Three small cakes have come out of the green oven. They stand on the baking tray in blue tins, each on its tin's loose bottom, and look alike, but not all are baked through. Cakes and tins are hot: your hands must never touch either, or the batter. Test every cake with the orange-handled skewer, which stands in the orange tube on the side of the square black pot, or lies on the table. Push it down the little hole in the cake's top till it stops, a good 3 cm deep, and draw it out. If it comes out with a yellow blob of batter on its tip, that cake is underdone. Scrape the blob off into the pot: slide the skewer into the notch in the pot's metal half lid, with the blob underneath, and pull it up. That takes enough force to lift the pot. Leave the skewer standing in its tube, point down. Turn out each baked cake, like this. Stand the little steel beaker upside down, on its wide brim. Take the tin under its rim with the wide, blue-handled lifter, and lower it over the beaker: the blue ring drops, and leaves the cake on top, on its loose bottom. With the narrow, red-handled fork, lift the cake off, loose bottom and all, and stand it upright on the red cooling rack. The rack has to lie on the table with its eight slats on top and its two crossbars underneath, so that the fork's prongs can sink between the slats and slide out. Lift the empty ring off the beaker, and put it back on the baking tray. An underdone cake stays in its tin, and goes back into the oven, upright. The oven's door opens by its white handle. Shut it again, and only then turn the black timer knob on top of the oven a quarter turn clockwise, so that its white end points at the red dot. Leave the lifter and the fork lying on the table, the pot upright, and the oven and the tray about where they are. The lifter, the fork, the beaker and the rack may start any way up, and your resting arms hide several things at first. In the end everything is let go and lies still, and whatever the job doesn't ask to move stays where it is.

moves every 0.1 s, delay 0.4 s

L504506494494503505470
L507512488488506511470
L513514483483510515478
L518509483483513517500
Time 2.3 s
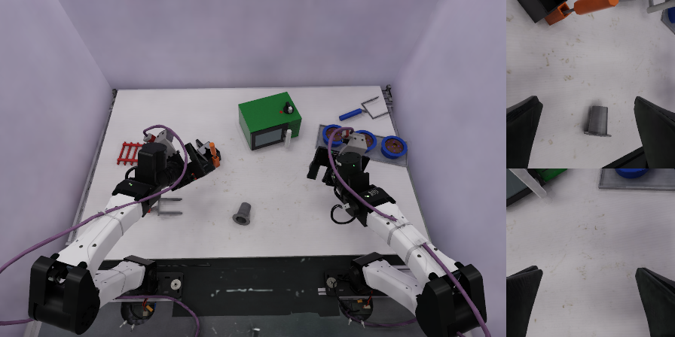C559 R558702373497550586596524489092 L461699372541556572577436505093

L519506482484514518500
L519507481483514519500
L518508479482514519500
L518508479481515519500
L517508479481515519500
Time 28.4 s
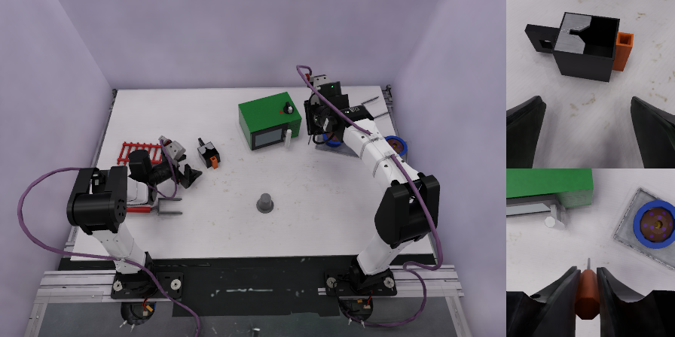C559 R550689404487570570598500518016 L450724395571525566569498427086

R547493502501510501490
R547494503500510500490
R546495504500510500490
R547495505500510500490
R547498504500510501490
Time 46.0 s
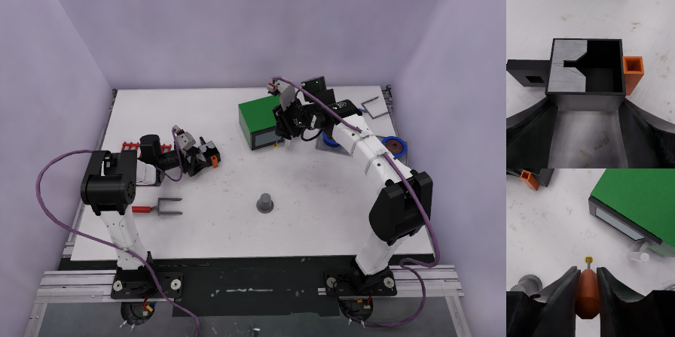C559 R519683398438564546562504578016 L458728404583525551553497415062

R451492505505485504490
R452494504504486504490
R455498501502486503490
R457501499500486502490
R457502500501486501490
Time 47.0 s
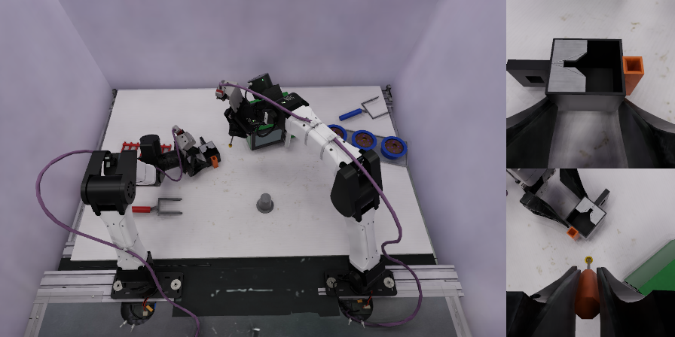C559 R483687402424559527536503593016 L458728404583525550553497415062

R482499501501493502490
R486502499501493501490
R490502498501494501490
R494502496501494501490
R494502497501495502490
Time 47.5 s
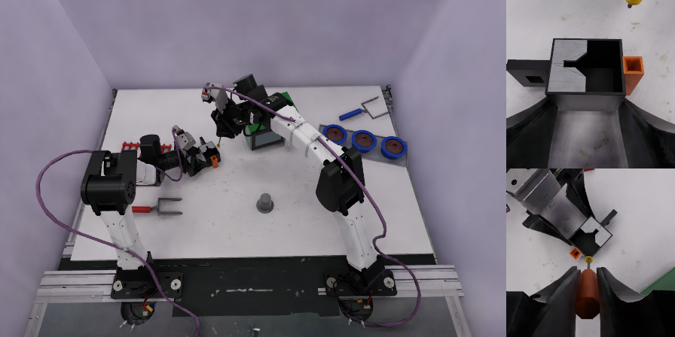C559 R474690403423559524530502595016 L458728404583525550553497415062

R493504497501495502490
R493507497501495502490
R494506497500495501490
R495504497500495501490
R495501497500495501490
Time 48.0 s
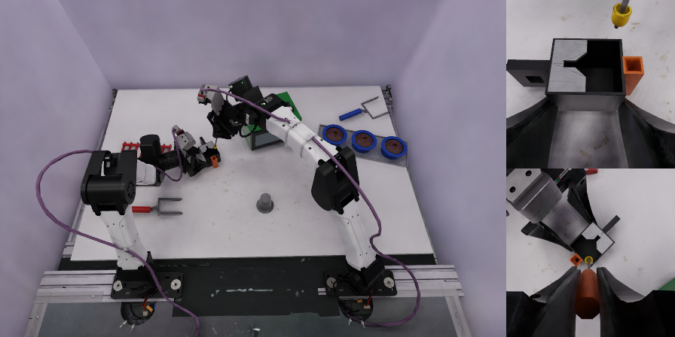C559 R472692404422558522529502596016 L458728404583525550553497415062

R496500498501495501490
R496499498501495501490
R496498497501495502490
R496497497501495502490
R496497497501495502490
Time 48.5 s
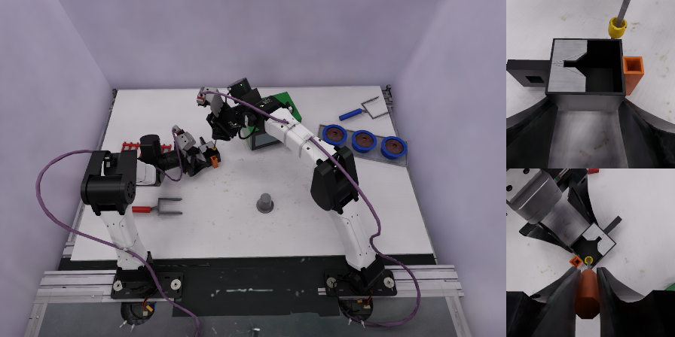C559 R471694404422559522528502596016 L458728404583525550553497415062

R496498498501496501490
R496498498501496501490
R497498498501496501490
R497498498501496501490
R497498498501496501490
R497498498501496501490
R497498498501496501490
R497498498501496501490
R497498499500497501490
R498497499
R499495500
R500494499
R500494499
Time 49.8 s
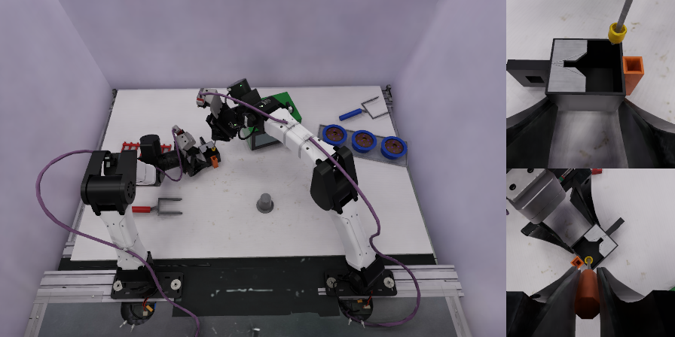C559 R470695403421558520525502597016 L458728404583525550553497415062

R498500501501499501490
R496505502
R495511503501500502490
R493518504
R493525503
R493525503499501500490
R493526503
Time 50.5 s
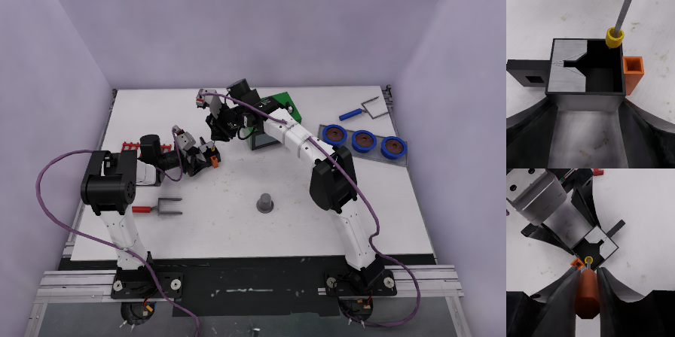C559 R470695404420558519524501597016 L458728404583525550553497415062

R493526503
R497521501
R500516500498502499490
R501506503498502498490
R500498508498502498490
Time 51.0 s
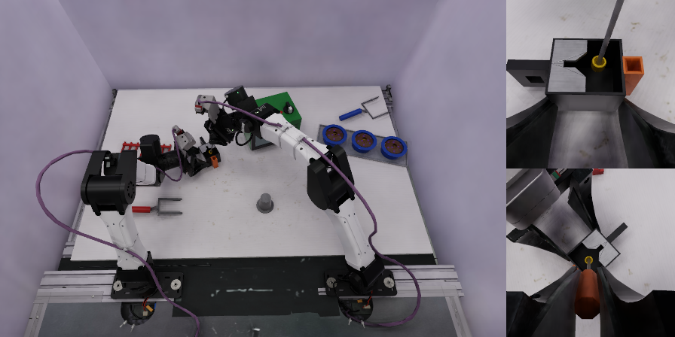C559 R467702405420557519523501597016 L458728404583525550553497415062

R497498510498501499490
R496498510
R498501507499501499490
R500502504
R500501504
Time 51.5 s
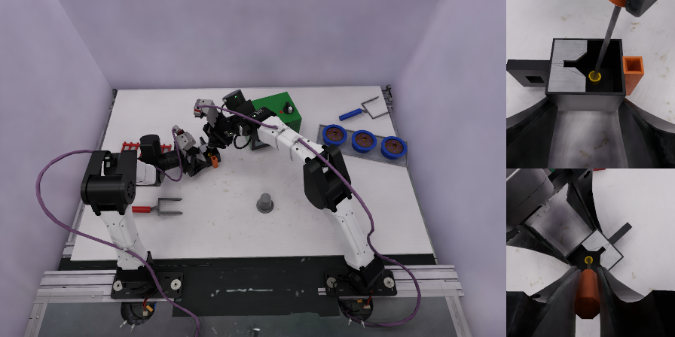C559 R466706406420557518523501597016 L458728404583525550553497415062

R499498506
R497496508
R499498505
R501497504
R502496501
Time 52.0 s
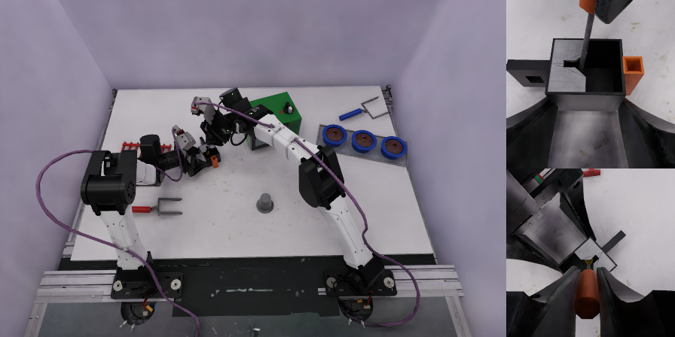C559 R463707408420557518523501597016 L458728404583525550553497415062

R503496501
R503496501
R503496501
R503496501
R503496501
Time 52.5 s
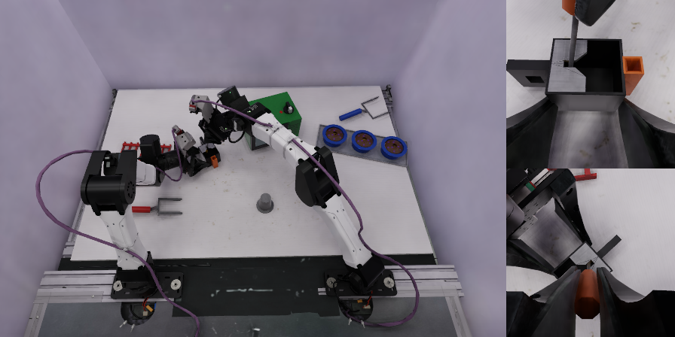C559 R462707410420558518523501597016 L458728404583525550553497415062

R503496501
R502497501
R502496501
R502496501
R502496501
R502497501
R502497502
R502497502
R502497502
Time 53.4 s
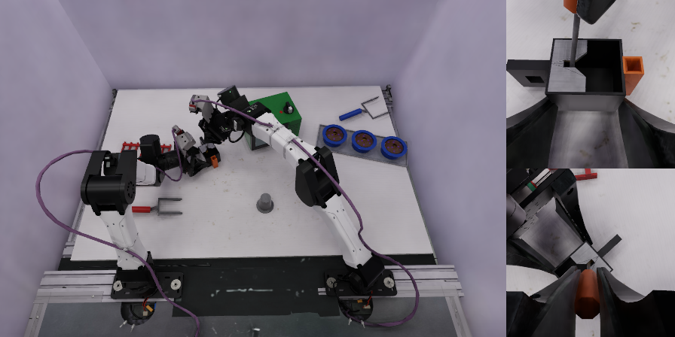C559 R462707410421558518523501597016 L458728404583525550553497415062

R502498502
R502498502
R502497502
R506492502 L500502499499499500490
R510487503499500500490 L499505498498499500490
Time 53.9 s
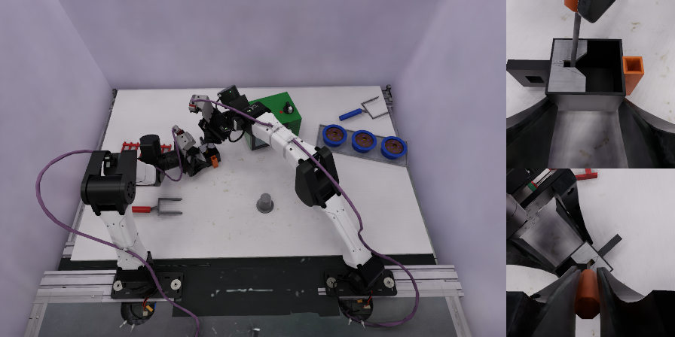C559 R462707410421558518523502597016 L458728404583525550553497415062

R510473503501500502490 L499507497497499500490
R508459502504500504490 L499509496496498500490
R505458504506500506490 L499511496495498500490
R503456504507500507490 L498513495494498500490
R502452503508500507490 L498515494493497501490
R502447503509500508490 L498517494493497501490
R502445500509500508490 L497519493492497501490
R503443498509500508490 L497521492491497501490
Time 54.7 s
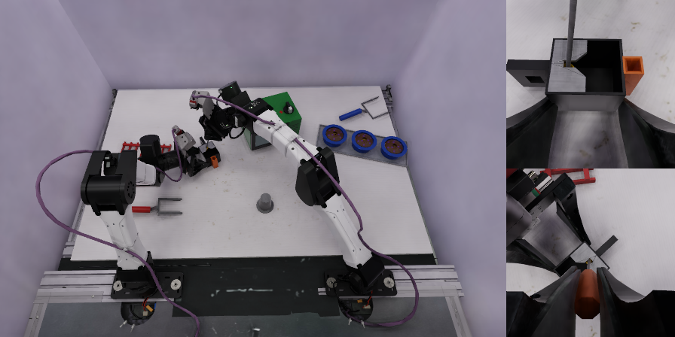C559 R463703410420557518523501597016 L458728404583525551553497415062

R504438497509500508490 L497521492491497501490
R504435495509500508490 L497520492491497501490
R504429495511500509490 L496522492490496501490
R504424495511500510490 L496522493490495502490
R504426497512500510490 L495523493490495502490
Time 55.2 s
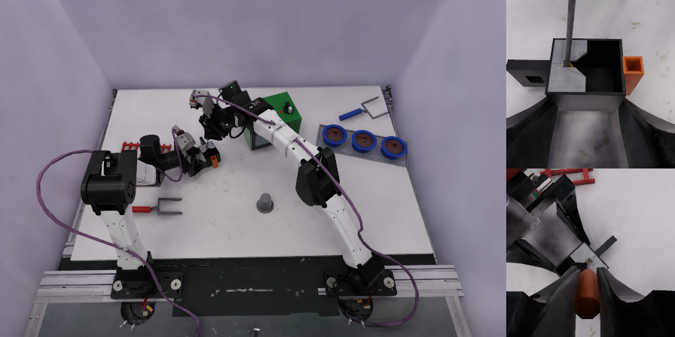C559 R463702410420557519523501597016 L458728404583524550553498415062

R503428498511500510490 L494525493488494502490
R502428498511500511490 L493526493488494502490
R502429498511500511490 L493527492487493502490
R502429498511500511490 L493527493487493502490
R502430499511500511490 L493527493487493503490
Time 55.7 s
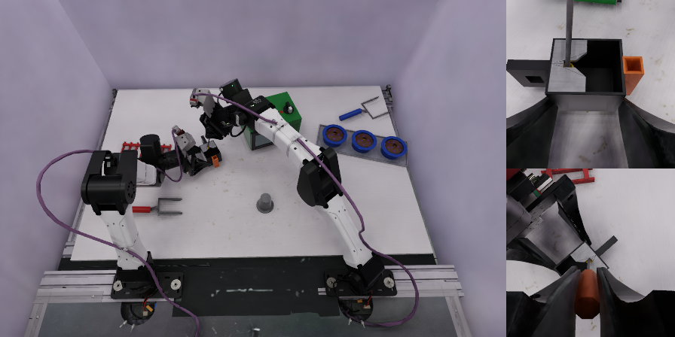C559 R464700409421558519524500597016 L459726404585522549550500413062

R502430499511500511490 L493524494488494502490
R502431499511499511490 L494520495489494502490
R501431498511499511490 L494518496490495502490
R501431498511499511490 L494518496490495502490
R501431498511499511490 L494515497492495502490
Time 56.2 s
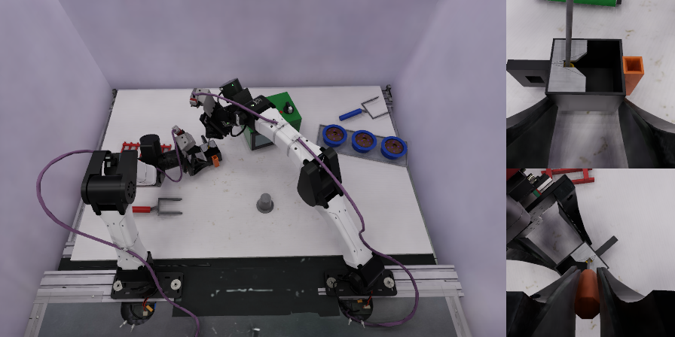C559 R465700409421558520524500597016 L459726404585521549550500413062

R501431498511499511490 L494512499493495502490
R501431498511499511490 L495510500494495502490
R500432498511499511490 L495508501494495502490
R499441498510499510490 L495508500494496501490
R499471500505500505490 L496505501497497501490
R500510502 L496503502498497501490
R500535504494502494490 L496503502498497501490
R501540505493503493490 L496503502498497501490
R501540505493503493490 L496503502498497501490
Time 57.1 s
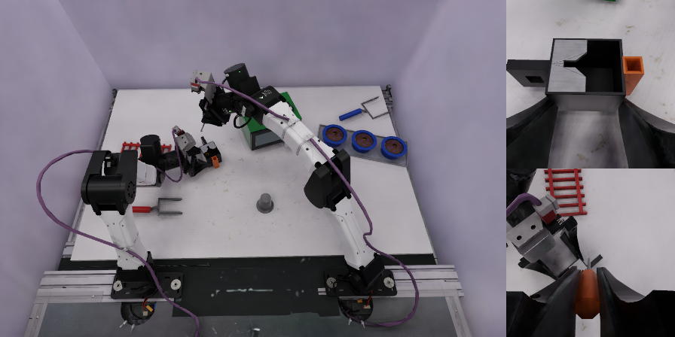C559 R464676408414544525522490597016 L459727403584523549551498414062

R502540505493503493490 L496502502498497501490
R502540505492503493490 L496502503498497501490
R502540505492503493490 L496502503499497501490
R502540505493503493490 L496501503
R502540505493503493490 L497500503
R502540505493503493490 L497500503
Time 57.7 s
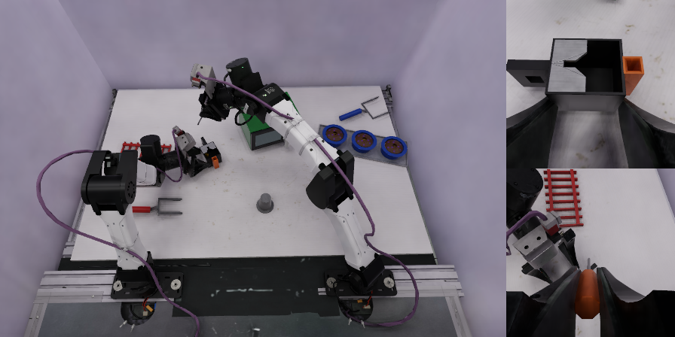C559 R464672408412541525522487597016 L459727403584524549551497414062

R502540505492503493490 L497500503
R502540505492503493490 L497500503
R501539505493503493490 L497500503
R501539504493503493490 L497500503
R501539504493502493490 L497500502
R502539505493503493490 L498500502
R502539505493503493490 L498500502
R502539505493503493490 L498500501
R502539505493503493490 L498500502
R502539505493503493490 L498500501
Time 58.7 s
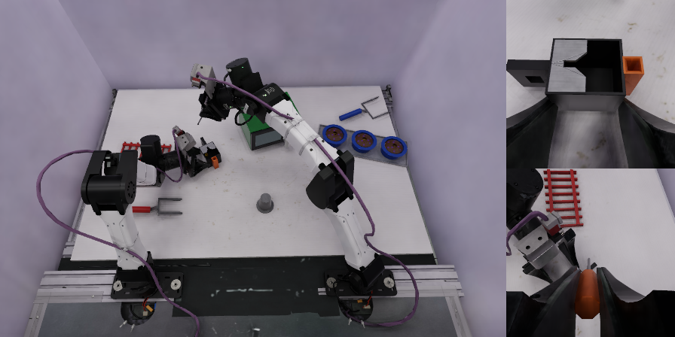C559 R464672408412541525522487597016 L459728403583524550552497415062

R501538505493503494490 L499500501
R501532504494502495490 L499500501
R502519502496502497490
R502505501 L498500502
L498500502
R501496501 L498500502
R501494501 L498500501
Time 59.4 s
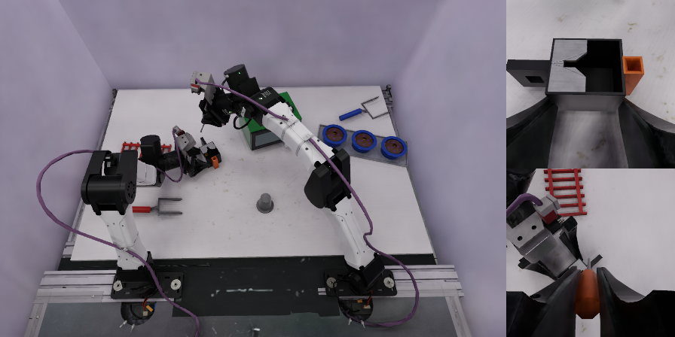C559 R464681409415546524522492597016 L459728403583524550552497415062

R501494500 L498500501
R500494500
R500494500
R501494501
R501494501
R501494501
R501494501
R501494501
R514492507500506500490 L500500500499500500525
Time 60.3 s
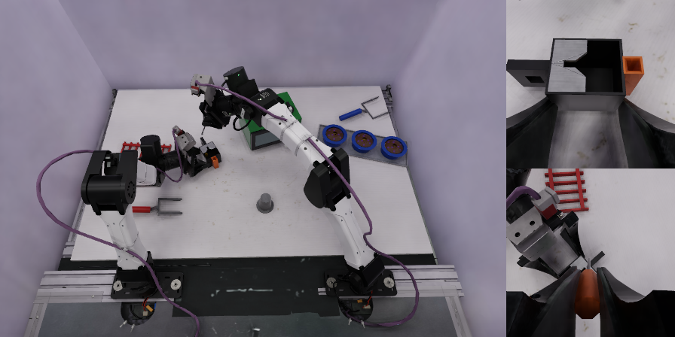C559 R464683409415548523523493597016 L459728404583525550552497415062

R527490513500511501490 L501499500499500500525
R540488514499514500490 L501499500499500500524
R549474515500516501490
R551458514503516502490 L490496488497501500500
R549455510503515502490 L479494478494501500500
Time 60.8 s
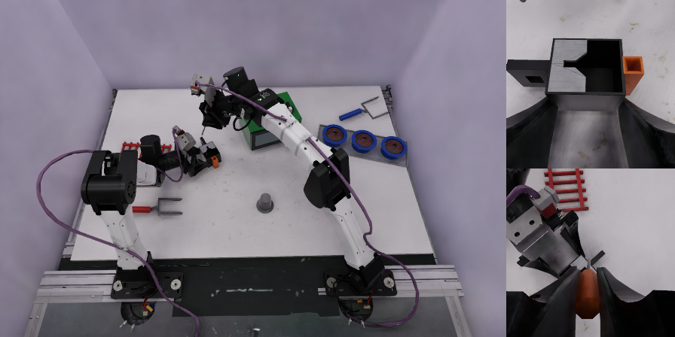C559 R465687409417550524524495597016 L458728404582525551553497415084

R548463505501514500490 L471489475492498501460
R549474503498514499490 L466483478493497501460
R551482503496514498490 L467480489495494503468
R552485502495515497490 L468481495494493504494
R552483503496515498490 L464485499491488505500
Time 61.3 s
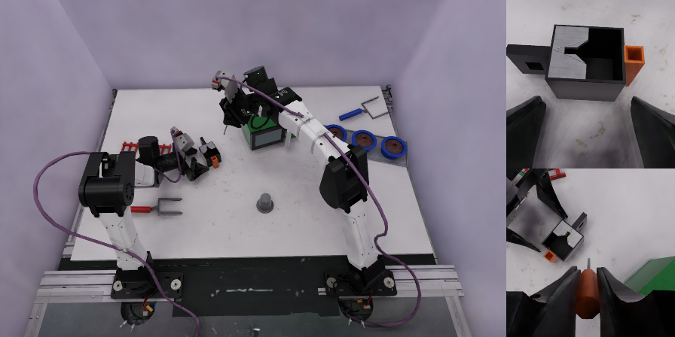C559 R484684413424554536541498591016 L453728401580529553557493418075

R551481503497515498490 L458485503489483507500
R551481502498515499490 L454485506488480508500
R551482502498516498490 L453486505486478509500
R551484502497516498490 L454488505486478508500
R550485502497517498490 L454490503485478508500
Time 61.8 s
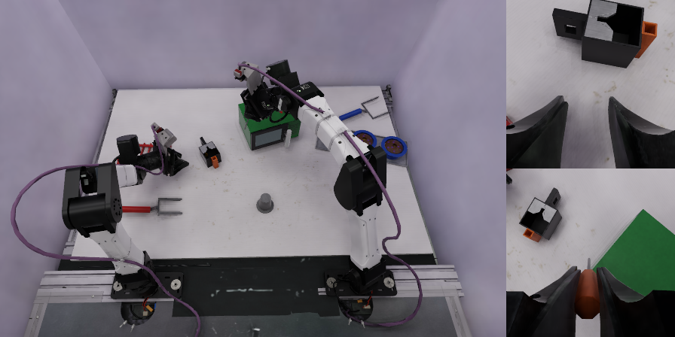C559 R499683415431558544554501584016 L440722399572536560567490426043

R550487501497517498490 L454491502485478508500
R551488500497517498490 L454490502485477508500
R551487499497517499490 L455492502484477507500
R551486499498517499490 L455494501484477507500
R551487497497518499490 L455495501484478507500
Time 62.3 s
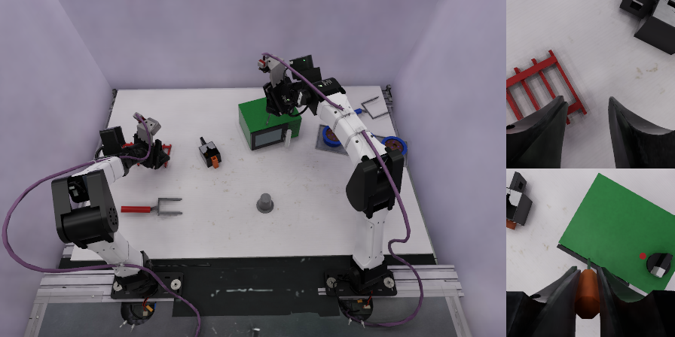C559 R517681418442562553569502572016 L423718401549553569585489448043

R550488497497518498490 L455497501484478507500
R550489496497518498490 L463501505487482505500
R550491495497518498490 L470503509491485504500
R551492493497518499490 L479508511494489503500
R551491492497518499490 L483511513496492502500
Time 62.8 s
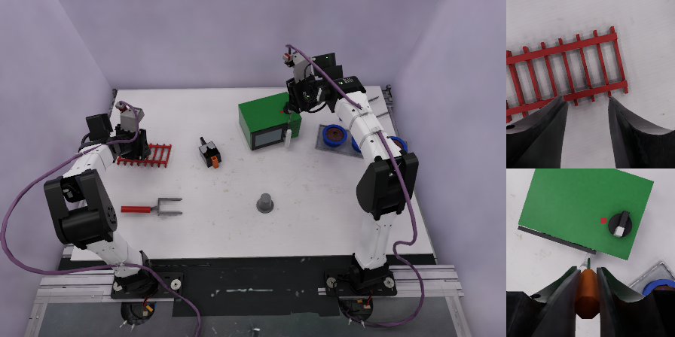C559 R536680420456566561583504555016 L406714403521569569597493477043

R551491492497518499490 L487517514497494502500
R550491492498518498490 L491521515498496501500
R549492491497518498490 L493515514
R549493490497518498490 L495506514
R549496491497518498490 L496497513504499501500
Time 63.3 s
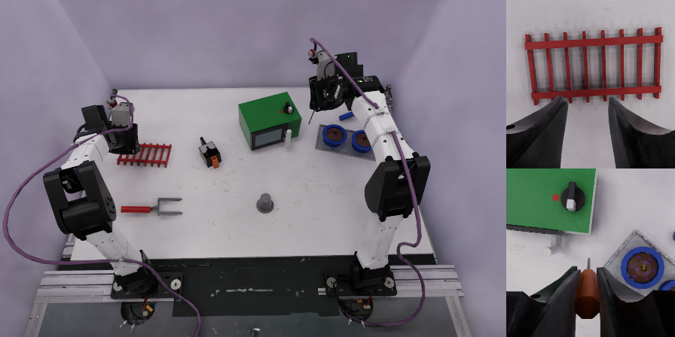C559 R552681420468569565592505539016 L398716405509576565599496491043

R549499492497518498490 L497494512504500501500
R549502493496518498490 L497495511504500501500
R548504495496518498490 L497495511503500500500
R548500498498518498490 L498495511503500500500
R548498501499518498490 L498495510503501500500
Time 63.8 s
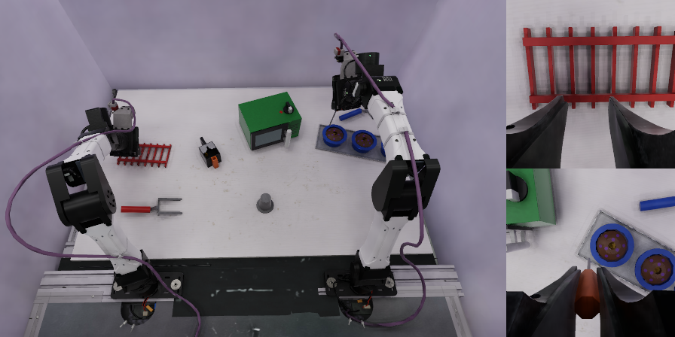C559 R569683420483572567598505519016 L397722406506578562600496494043

R548501503499518499490 L498495510503501500500
R548503506499518499490 L498495510503501500500
R543506506500515498490 L499495510503501500500
R536505505501512498490 L499495511503501500500
R524501504502508498490 L499496510503501500500
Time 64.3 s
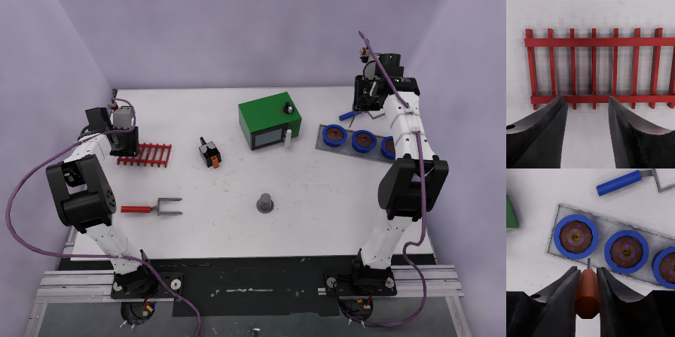C559 R586684419498574567600504499016 L396722406506578562600497494042

R519504503502506498490 L499498508
R516509501501505498490 L499499507
R514511500500505499490 L499499507
R512510500500505499490 L500499507
R510506502502504499490 L500499507
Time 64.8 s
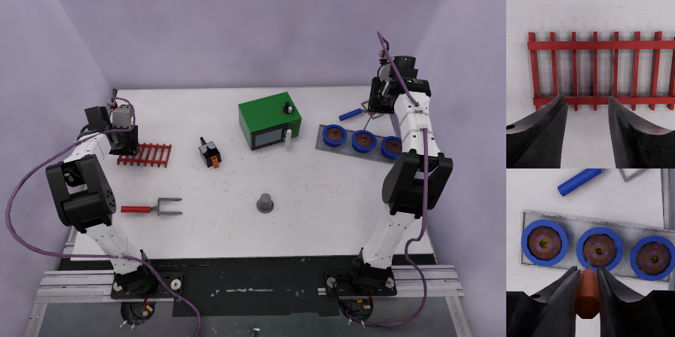C559 R598688420508575565599503485016 L396721407506578563600497494042

R509507503502503498490 L500499507
R508507502501503498490 L500498505
R509504502502503498490 L501498504
R509504502502503498490 L501498502
R508505501502503498490 L502498502
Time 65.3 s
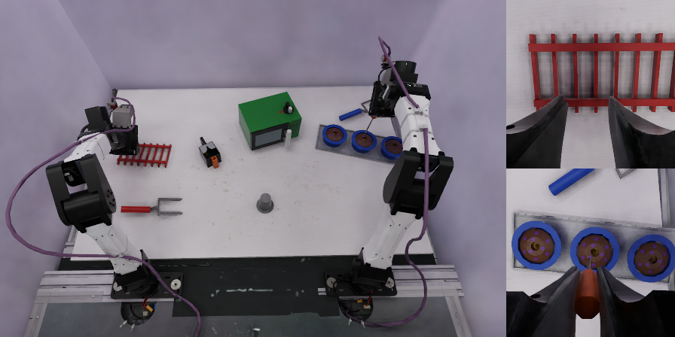C559 R600693419509576564598503482016 L396721407506577563600497494042

R508501501502503498490 L501498502
R508496502502503498490 L502498502
R508493502503503498490 L501498501
R508493502502503499490 L501498502
R507493501502503499490 L501498501
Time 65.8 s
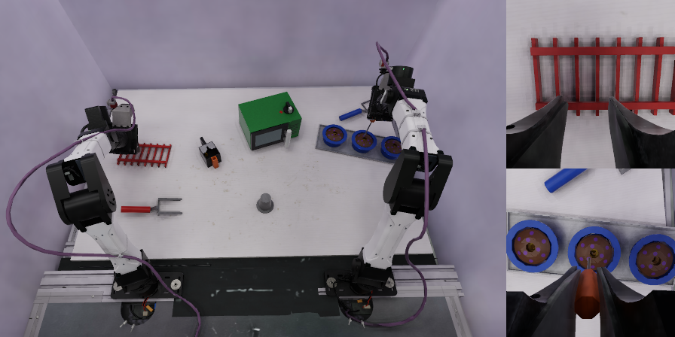C559 R601697419510577564598503482016 L396721408505577564600498494042

R507494501502503499490 L502498502
R507494501502502499490 L502498501
R507494501502502498490 L502498501
R507494501502502498490 L501498501
R506494501502502498490 L501498501
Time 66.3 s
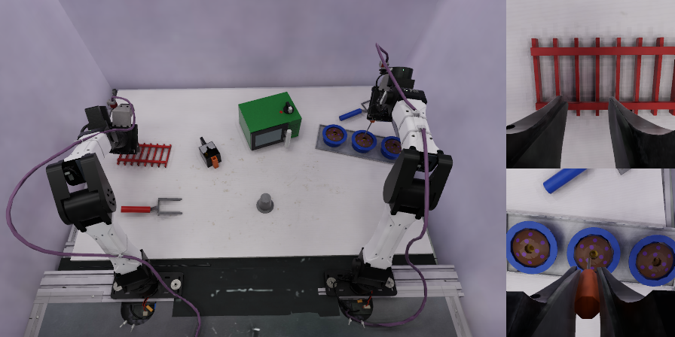C559 R601697419510576564598503482016 L396721408505577564600498494042

R506494501502502498490 L501498501
R506494500502502499490 L502498501
R506494500502502499490 L502498501
R506494500501502499490 L502498501
R506494500 L501498501
R506494500501502499490 L501498501
R506494500501502499490 L501498501
R506494500501502499490 L501499501
R506494500 L502499501
R505494500 L501499501
R503494501
R501494501
R501494501
R501494501
R501494501
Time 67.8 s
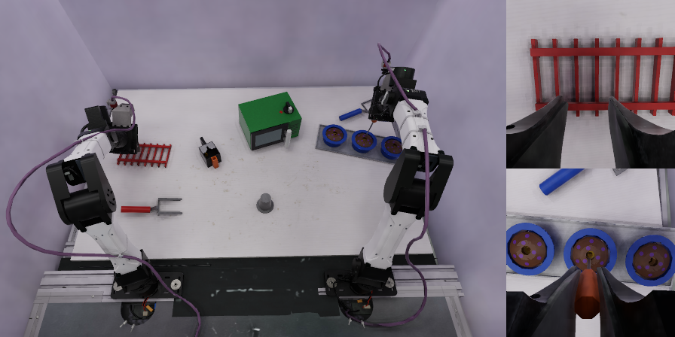C559 R602697419511576564598502480016 L396721408506577564600497494042

R501494501
R501494501
R500495501
R500495501
R500496501
R500496501
R499497500
R499497500
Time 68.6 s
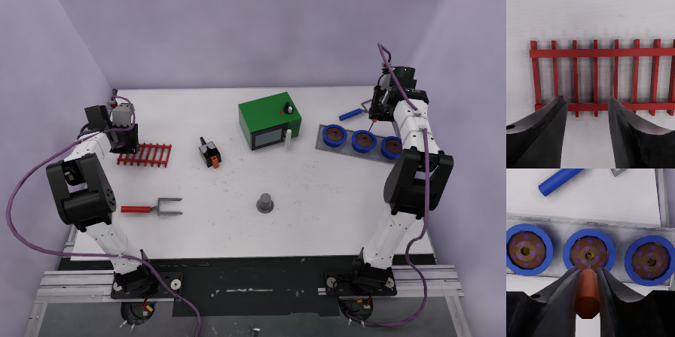C559 R603697419512576564598502480016 L396721409507576564600497494042

R499498500
R499498500
R499498500
R499498500
R499498500
R499498500
R499498500
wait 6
R500503500
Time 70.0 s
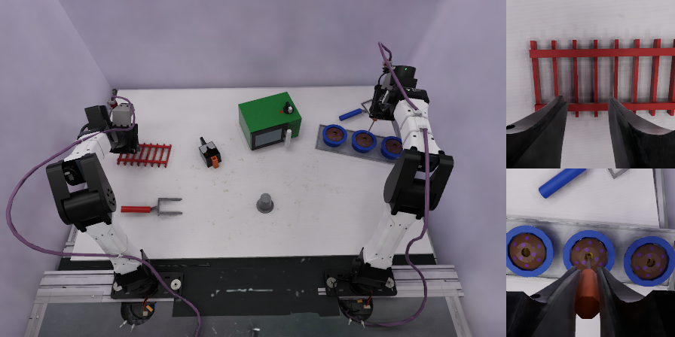C559 R603696420512575565598502479016 L396721409507576564600497494042

R500508500499500500490
R500511501498500500490
R500514501
R501518501496500500490
R501521501496500501490
R501526501494500501490
R500529501494500501490
R500530501494500501490
R500529501494500501490
R500531501493500501490
R500533500493500502490
R500535500493500502490
R500538498492500502490
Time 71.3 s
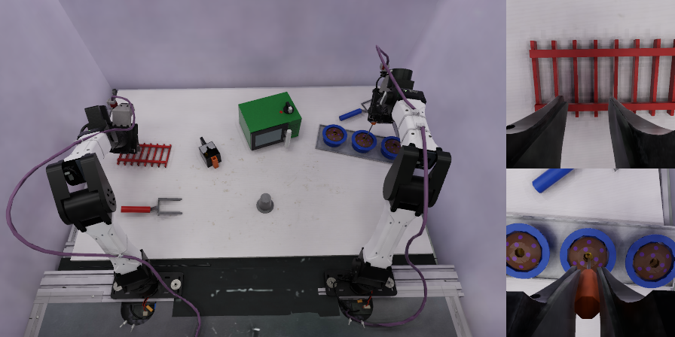C559 R603701420512578561598502479016 L396721409507576564600497494042

R499534497492500502490
R499526497494499501490
R499517497496499501490
R498517496496499501490
R498517496496499501490
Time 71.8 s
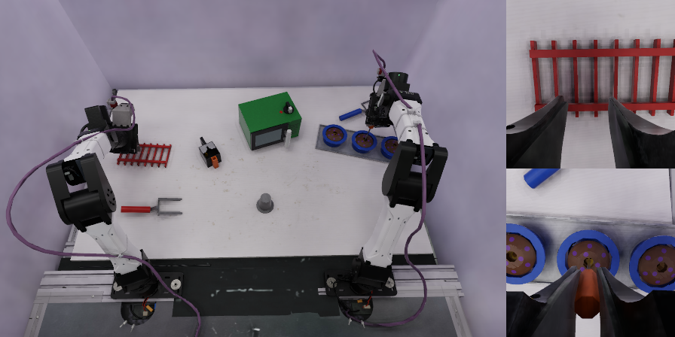C559 R603708421511581557598502479016 L396721409507576564600497494042

R498517497496499501490
R499502497499499500490
R499487497503499499490
R499478496505499499490
R499469496507500499490
R498462495508499498490
R498461494508499498490
R498461493509499498490
R498459492509500498490
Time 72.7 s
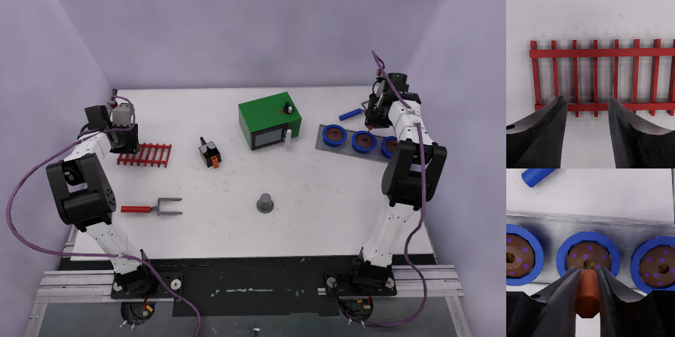C559 R603707421511581558598502479016 L396721409507576564600497494042

R487459492507495499490
R477461492505491499490
R466479497500486500490
R455494503495482500490
R455505508495482500490
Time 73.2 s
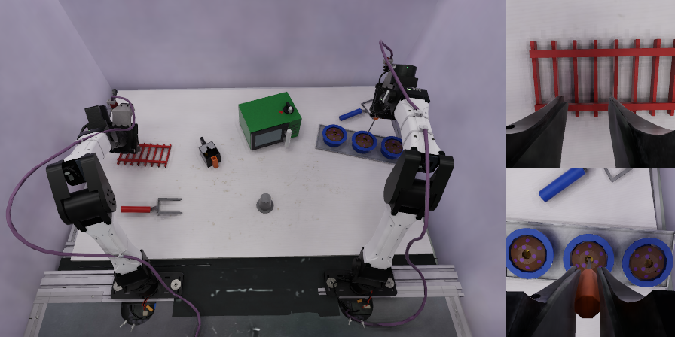C559 R603691420513573567598502479016 L396721409507576564600497494042

R461513512495485500490
R470526511495489501490
R477529509495492501490
R480525508497493501490
R482521507498494500490
